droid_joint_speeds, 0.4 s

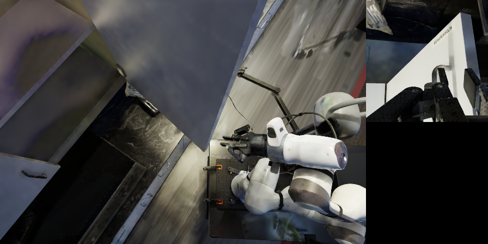R joints -23 -84 -9 -145 -1 110 -10, 211 -144 586, 72 -22 -66, 32 95 3, 23. Camera 359 23 1350, 1 -30 -96, -100 -2 0

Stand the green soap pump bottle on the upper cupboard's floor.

[-0.29, -0.06, 0.98, -0.22, 0.33, 0.01, 0.98, 0.68]
